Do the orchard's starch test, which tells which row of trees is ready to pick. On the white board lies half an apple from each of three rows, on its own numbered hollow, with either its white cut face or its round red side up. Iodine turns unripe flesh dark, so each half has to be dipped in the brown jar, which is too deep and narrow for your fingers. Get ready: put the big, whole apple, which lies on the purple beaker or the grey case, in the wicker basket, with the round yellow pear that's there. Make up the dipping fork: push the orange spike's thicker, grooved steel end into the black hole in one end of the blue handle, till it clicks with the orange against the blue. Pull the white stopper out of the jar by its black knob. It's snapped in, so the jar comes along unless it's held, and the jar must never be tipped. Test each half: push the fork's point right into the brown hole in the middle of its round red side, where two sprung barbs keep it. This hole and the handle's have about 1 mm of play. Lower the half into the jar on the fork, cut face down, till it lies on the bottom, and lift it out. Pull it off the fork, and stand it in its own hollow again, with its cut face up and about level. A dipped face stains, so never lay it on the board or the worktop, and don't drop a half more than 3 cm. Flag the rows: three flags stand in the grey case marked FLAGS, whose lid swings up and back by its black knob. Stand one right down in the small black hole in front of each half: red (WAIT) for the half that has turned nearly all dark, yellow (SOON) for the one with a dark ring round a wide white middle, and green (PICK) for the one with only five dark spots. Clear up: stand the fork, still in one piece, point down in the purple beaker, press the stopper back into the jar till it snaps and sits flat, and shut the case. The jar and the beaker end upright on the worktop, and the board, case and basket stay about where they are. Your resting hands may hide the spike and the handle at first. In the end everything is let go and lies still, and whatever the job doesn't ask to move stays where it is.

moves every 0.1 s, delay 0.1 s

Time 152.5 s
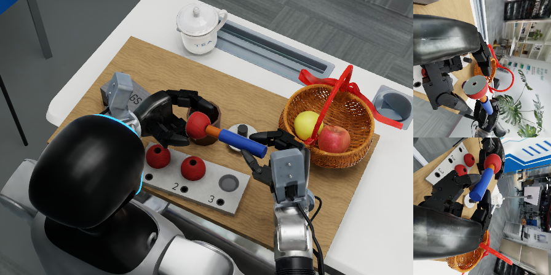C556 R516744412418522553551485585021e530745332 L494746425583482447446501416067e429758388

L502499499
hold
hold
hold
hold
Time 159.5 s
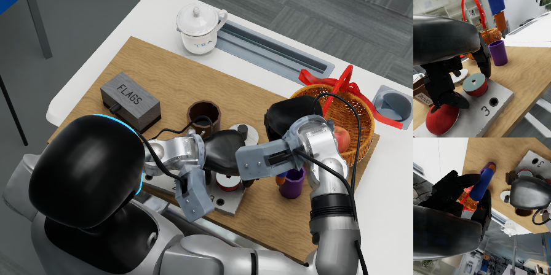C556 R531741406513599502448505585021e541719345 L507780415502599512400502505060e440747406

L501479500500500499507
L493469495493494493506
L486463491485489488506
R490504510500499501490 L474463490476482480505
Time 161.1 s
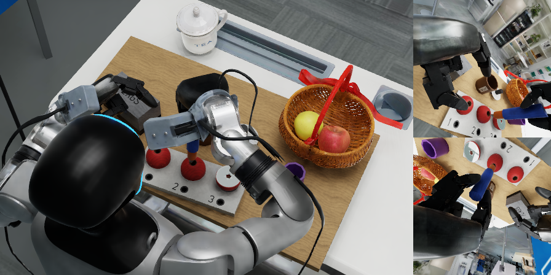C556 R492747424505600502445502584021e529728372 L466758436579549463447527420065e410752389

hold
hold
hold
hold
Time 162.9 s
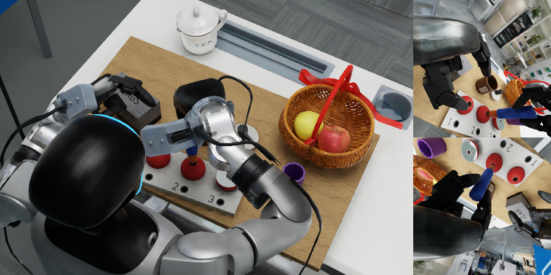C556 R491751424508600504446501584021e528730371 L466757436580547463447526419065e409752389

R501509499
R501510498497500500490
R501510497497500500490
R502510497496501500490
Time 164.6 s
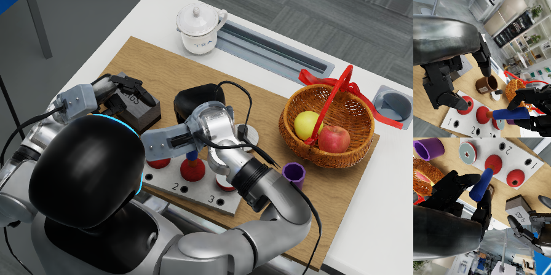C556 R491754423508600503445502584021e528730371 L466757436580547463447526419065e409752389

R502470504
R504462512500502500490
R507458520500503500490
R510463534500505501490
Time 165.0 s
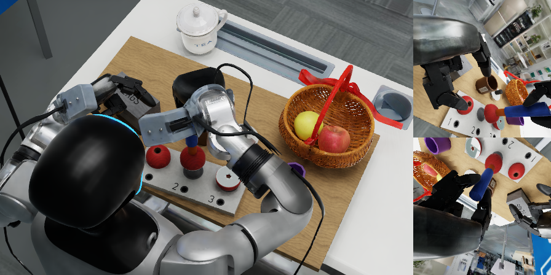C556 R491741427509600504446501584021e527723375 L466757436580547463447526419065e409752389

R510470543499505501490
R512490546499506501490
R515505546500506501490
R515515536500506500490
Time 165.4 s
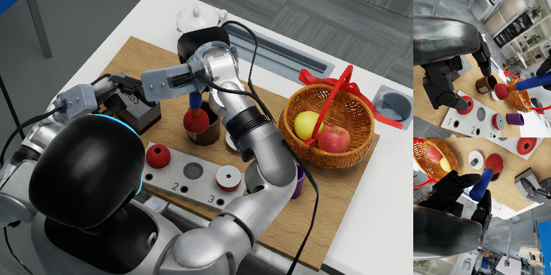C556 R494735442508600504450500587021e520715382 L466757436580547463447526419065e409752389

R515515528500505499490
R511509515500503499490
R508503507
R504499502
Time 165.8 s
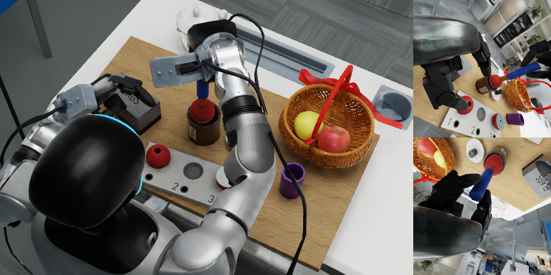C556 R496740449508600503453501588021e514714386 L466757436580547463447526419065e409752389

R501497501
R500497501
R500497501
R500497501
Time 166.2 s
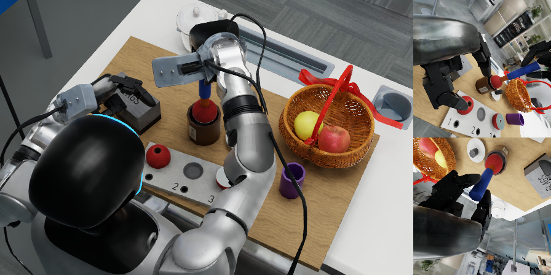C556 R497740449508600503453501588021e514714386 L466757436580547463447526419065e409752389

hold
hold
hold
hold
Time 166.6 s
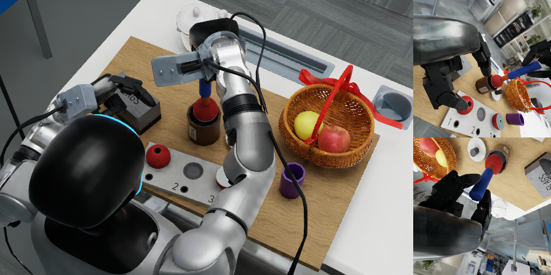C556 R497739449509600504453501588021e513714386 L466757436580547463447526419065e409752389

R499503500
R498506500
R497507500
R498508500
R499509500
R500509500
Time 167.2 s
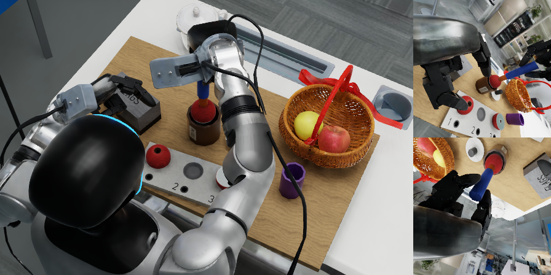C556 R496741449508600504453501588021e513715386 L466757436580547463447526419065e409752389

R501510500
R501510500
R501510499
R502510499
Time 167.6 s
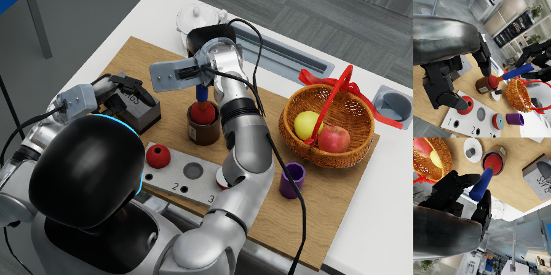C556 R496744449508600504453501588021e513716386 L466757436580547463447526419065e409752389

R501510499
R501509500
R501509500
R501509500
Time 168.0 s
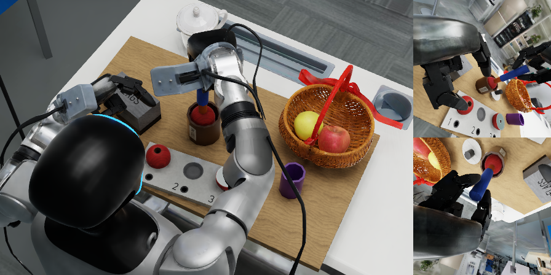C556 R496746449508600504453500588021e513718386 L466757436580547463447526419065e409752389

R502510500
R501510499
R501511499
R501510499
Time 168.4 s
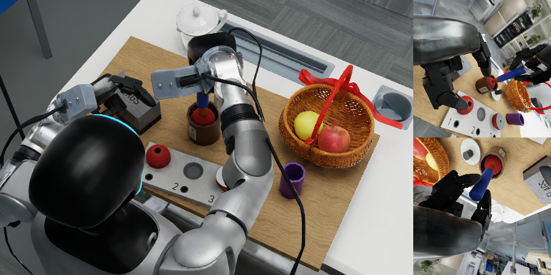C556 R496749449508600503453501588021e513719386 L466757436580547463447526419065e409752389

R501509500
R500510500
R501510500
R501510499
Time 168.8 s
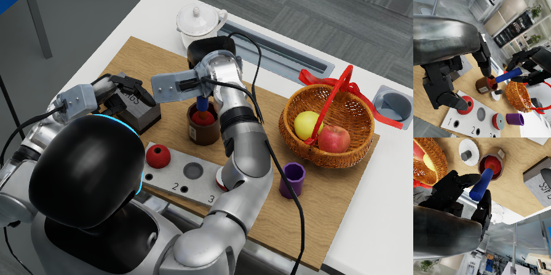C556 R496751450508600504453500588021e513720386 L466757436580547463447526419065e409752389

R502510499
R501510499
R500510499
R501511499
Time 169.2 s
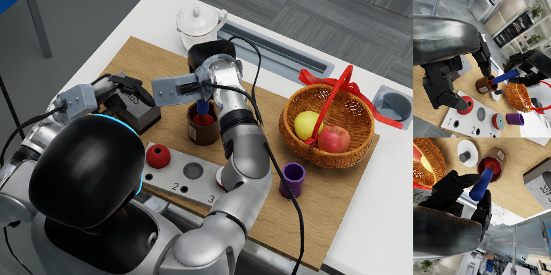C556 R496754449508600504453500588021e512721386 L466757436580547463447526419065e409752389

R501510499
R502510498498500499490
R502510497
R502510497498501499490
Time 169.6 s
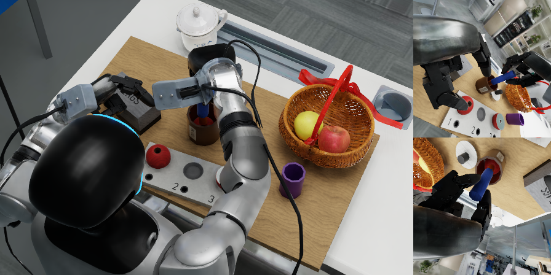C556 R496756449508600503453501588021e512722386 L466757436580547463447526419065e409752389

R502510496497501499490
R501511495497500499490
R501512494496500499490
R500500500500500500490
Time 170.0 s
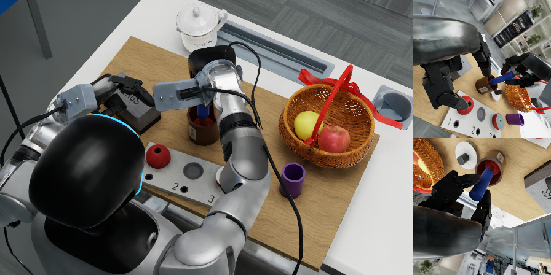C556 R496757449508600503454501589021e512722385 L466757436580547463447526419065e409752389

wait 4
R500493500 L500500500500500500506
R500485500501500499490 L500499500500500500506
R500472500 L500499500500500500506
R499463500 L500500500500500500505
R498462500 L501499500500500500505
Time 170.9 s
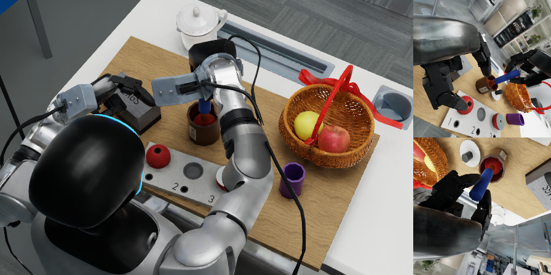C556 R497751449510599504454501589021e513720386 L466757436580547463447526419066e409752389

R498465499 L501499500500500500505
R501468499500500503490 L500499500500500500505
R503470498500501504490 L500500500500500500505
R514477493502507517490 L500500500500500500505
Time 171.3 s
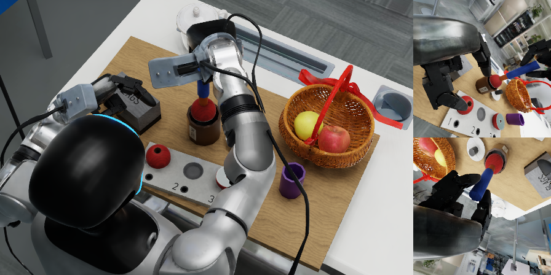C556 R496738449509599505453500588021e515714385 L466757436580547463447526419066e409752389

R524483487505512528490 L500500500500500500505
R528484479508516537490
R522480475510516540490
R515476462511515541490
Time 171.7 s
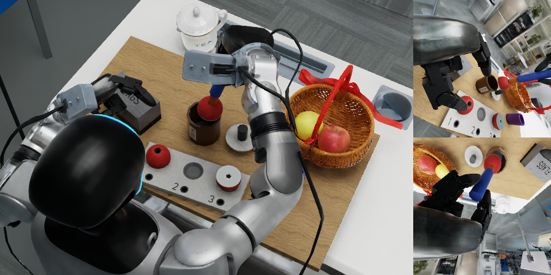C556 R507735444478597509472485595021e525719377 L466757436580548463447526419066e409752389

R510473450511515540490
R496478442512516540490 L511500503493502496500
R483484440513516540490 L521501506487504492500
R477498450513517540490 L523487506480506489500
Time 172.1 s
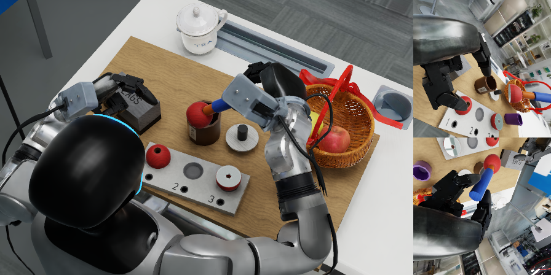C556 R510733426438574527507471595021e534733358 L468756437581544461447525419067e411752391

R480507461513519538490 L518473503476506488500
R495520482512518537490 L516467502475507488500
R511528497511518534490 L515468504476507487500
R518528508510514527490 L516483505479506489500
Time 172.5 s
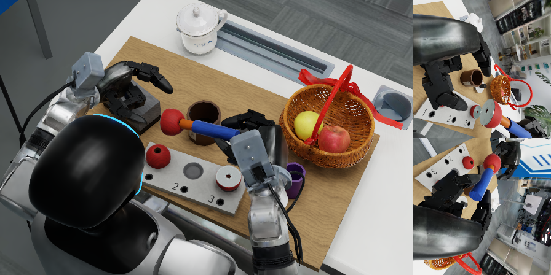C556 R505739415420533550543474586021e523752341 L475747438582520446443512419067e417751397

R518526509507511521490 L516498506481504491500
R511515505504506511490 L511504504489503495500
R503507500502502504490 L506503501495502498500
R498501498 L504501499
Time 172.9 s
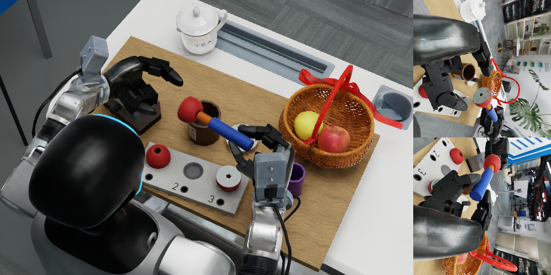C556 R511747418423511563560480577021e514758339 L479745441581502441441502419067e422750401

R496500497 L504499498
R496501497 L504499498
R496500497 L504499498
R496499498 L503499499
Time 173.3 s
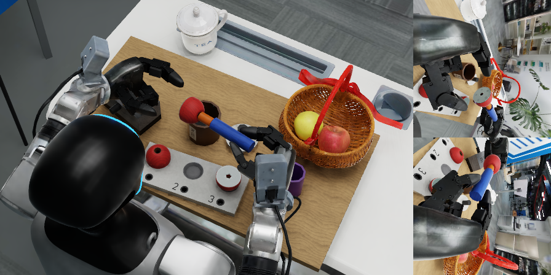C556 R511748418423510563561480577021e513758338 L479745440581502441441502419067e422750401

R496499499
R497499499
hold
hold
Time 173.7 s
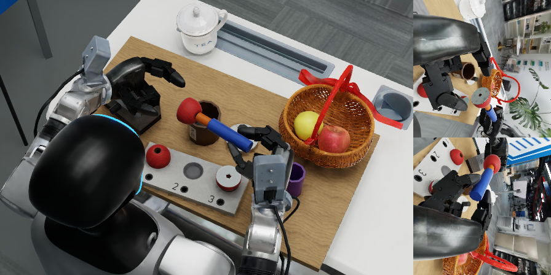C556 R510747417422510562559479578021e513758338 L480745440580501440440502420067e422750401

hold
hold
L507502495498502497500
L514504491496504495500
L519504487496504495500
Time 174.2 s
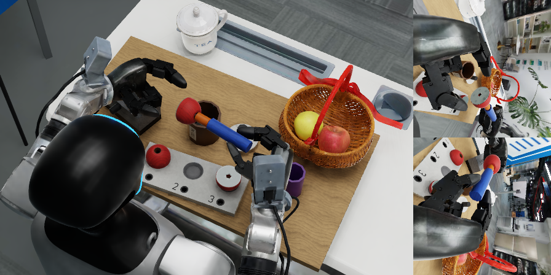C556 R510747417422510562559479578021e513758338 L482746439579497439439502421067e424751401

L520503485497503497500
L518501485
L516501486
L509502491
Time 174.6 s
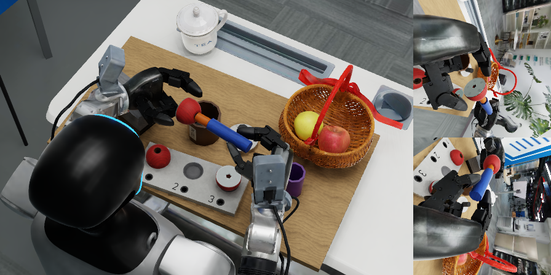C556 R510747417422510562559479578021e513758338 L488746434577493436436503423067e427753399

L504503496
L500503499
L499503499
L500503499
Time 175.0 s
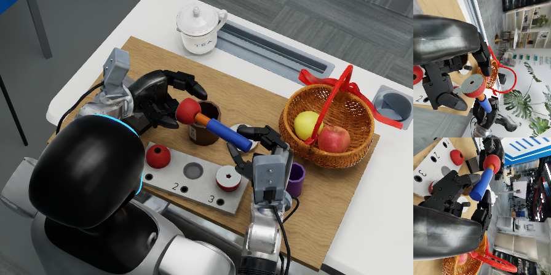C556 R510747417422510562559479578021e513758338 L490745433577493436436503423067e428753399

L499503499
L500502499
hold
hold
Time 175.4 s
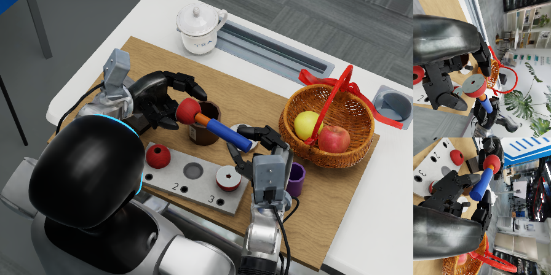C556 R510747417422510562559479578021e513758338 L490746433577493436436502423067e427753399

hold
L500501500500500500464
L500500500500500500464
L500500500500500500474
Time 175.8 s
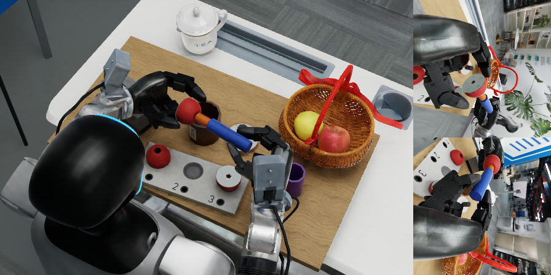C556 R510747417422510562559479578021e513758338 L490746433577493436436502423055e427753398

L500500500500500500487
L500500500500500500487
L500500500500500500487
R506500496 L497501503
R511499491 L494501505
R517497487 L491501507
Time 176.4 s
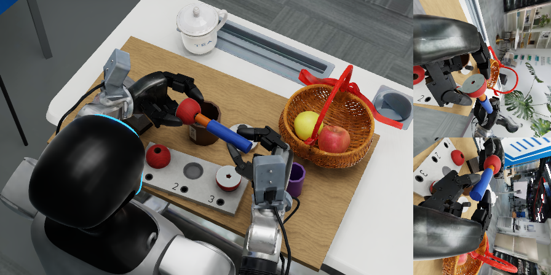C556 R511748417422511562559479578021e514757337 L489746433577493436436502423048e427753399

R518494486501499499490 L490500508
R510490488499493487490 L493502506505501501490
R503488490498487476490 L495504503509502504490
R499486491496483467490 L500509498521506512490
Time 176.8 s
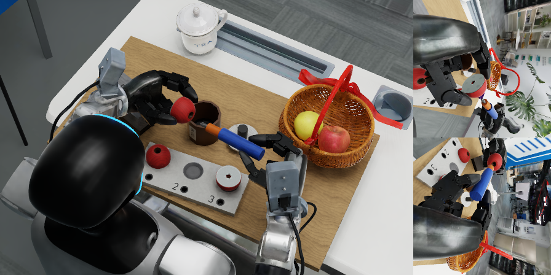C556 R515746412420519558553475581021e519754334 L487748435577496436436502423048e426752399

R498487492496481464490 L504514492529509518490
R499490496495480462490 L505519490535511521490
R501493500495480462490 L506520488536512522490
R505496504495481461490 L506520488538512522490
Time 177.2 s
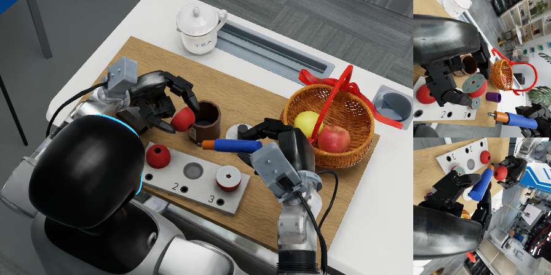C556 R514741410425557535515463592021e531744336 L487754432566534433427511433048e424750402

R508500506494482461490 L505521489538512522490
R507503506494482461490 L505522490538512523490
R506504504494482461490 L505522491538511523490
R505505502494483462490 L505522491538511522490
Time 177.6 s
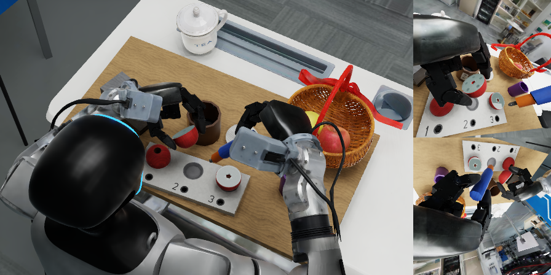C556 R513739411455588514473471592021e538733345 L488763427541576449414514452048e422748404

R504505502495483462490 L505522491538510522490
R504504501496487469490 L505521492537510522490
R505503501497491475490 L505520493536509521490
R505501502499496487490 L504516495530508517490
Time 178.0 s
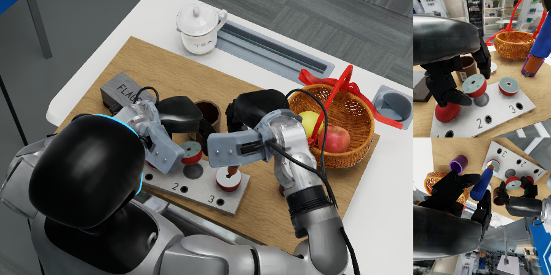C556 R513741411494600503445495583021e539725352 L490771423511598485405506471048e423747406

R504498503501499495490 L504512496524506513490
R504496504 L502506500514502507490
R505494504502503500490 L502500503507500503490
R505494504502503500490 L501497505503499500490
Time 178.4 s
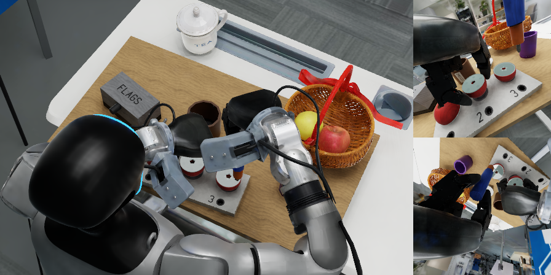C556 R513743410503600501441501580021e539724353 L491776421496600509402498479048e426747406

R505494504502503500490 L501496504
R505494504502502500490 L502496504
R504496503 L502496504
R502498502 L501497504
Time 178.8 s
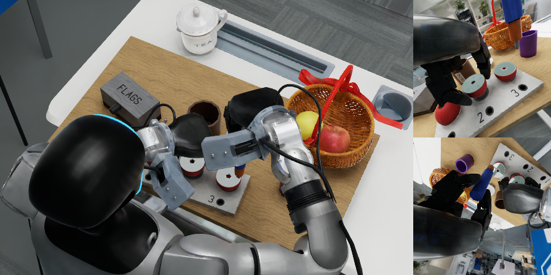C556 R514741411503600502442500582021e539724353 L491776421495599510402498480048e426747406

L500498504
L500499503
hold
hold
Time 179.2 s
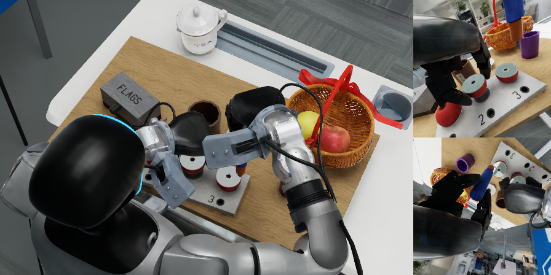C556 R514741411503600503442500582021e539724353 L491776422496599511402498479048e426747406

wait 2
L500502500
L500505499499500499490
L500506499
L500508498498500500490
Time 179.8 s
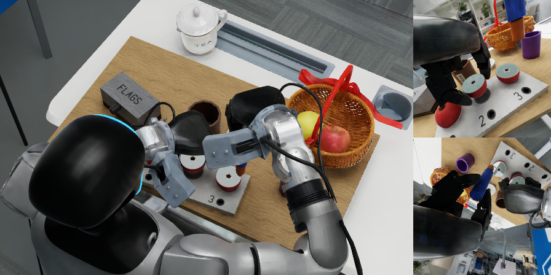C556 R514741412503600503442499582021e539724353 L491776422497599511402499478048e427747406

L499509498
L499509497
L498509496497500501490
L498510496497500501490
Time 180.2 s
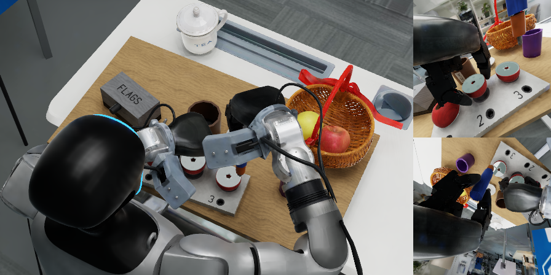C556 R514741412503600503442499582021e539724353 L491778423497599511403500478048e427748405

L498509495497501501490
L497509495497501502490
L496510494497501503490
L496509494497500503490
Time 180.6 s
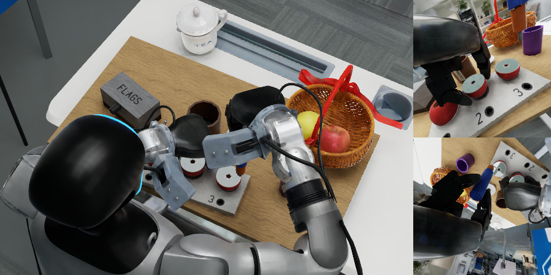C556 R514741412503600503442499582021e539724353 L491779422496599510403499478048e427748405

L496508494497500502490
L496507495498500502490
L500500500500500500490
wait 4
L499501499500500500525
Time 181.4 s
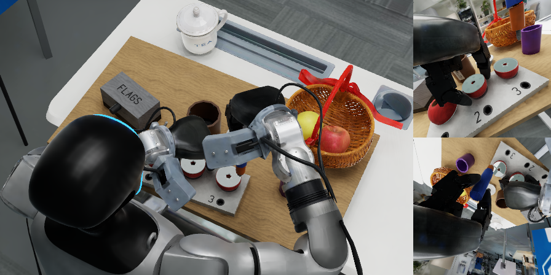C556 R514741412503600503442499582021e539724353 L491780422496600509402498478048e427748405

R500499500 L500501499500500500525
L500501499500500500519
R500500500 L500501499500500500513
L499492499499500500509
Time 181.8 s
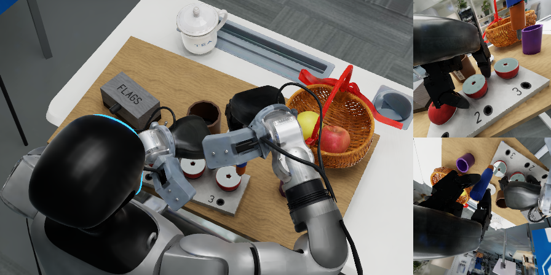C556 R514741412503600503442500582021e539724353 L491780422496599509403499477061e427748405

L499484499499500500507
L494474503494497494506
L488469508490493488506
R487502506 L477470512482488480505
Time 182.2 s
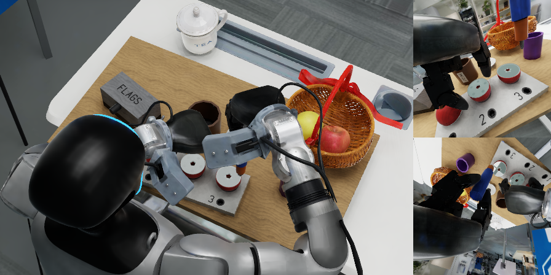C556 R514741412503600503442500582021e539724354 L489775423499600506403501475063e424747405

R473504513 L471472514476485474505
R457507520500501499490 L465474517474483470505
R452510523500502498490 L463473519474483468505
R449511525499502497490 L458473522475483468505
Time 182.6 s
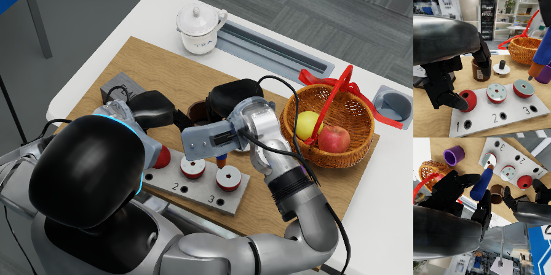C556 R502742417502600503441498581021e535726362 L478768427528594480413516454064e412747400

R450512525499502496490 L454474526475482468505
R454512525499503496490 L453475529476483469505
R458512524500504497490 L452475529477483470505
R467509520501504497490 L459480524482487476505
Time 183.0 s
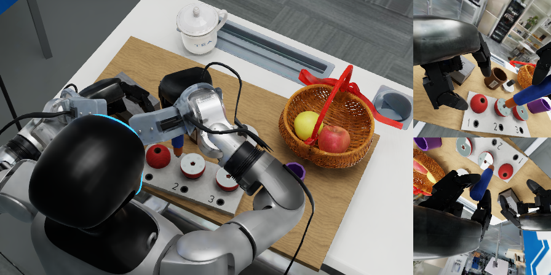C556 R482745425504600502441501580021e524726377 L462761435564568464433525430064e404746393

R474507517501503498490 L466484519486489481505
R488504511501503498490 L480489511492494489500
R496502506 L490494505496497495500
R501500502 L496497501
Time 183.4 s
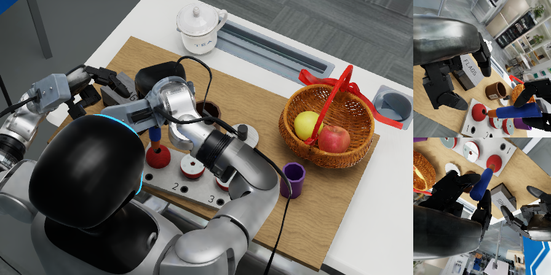C556 R474748430505600501443502582021e516726383 L453757441579549464447525419064e403746391

R500498501 L497499500
R499498501 L497499500
R499498500 L497498500
L497499500
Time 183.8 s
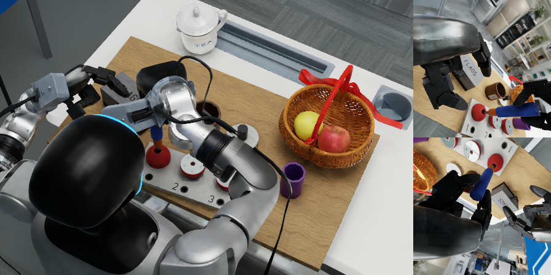C556 R474748431506600502444502583021e516725383 L453757441580548464448525419065e403746391

L498499500
hold
hold
hold
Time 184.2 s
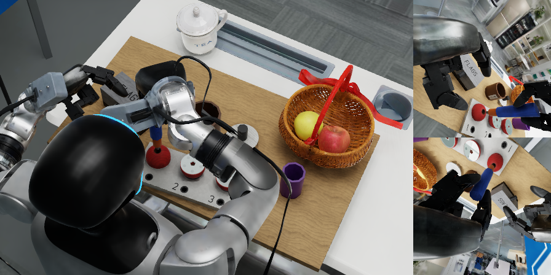C556 R474747431506600503443501582021e516726383 L452756441580548464448525418065e403746391

R500503501
R500506501501500500490
R500507501
R500509500
R500510500
R500509500
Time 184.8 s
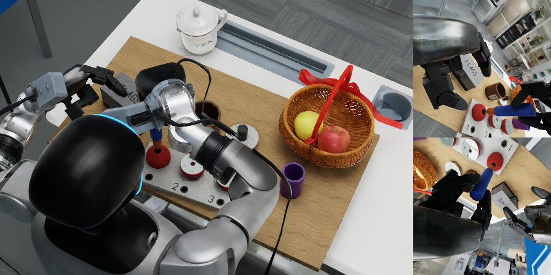C556 R474749431507600504443500582021e516726383 L452756441580548464448525418065e403746391

R500510500
R500510500
R500509499
R500509499
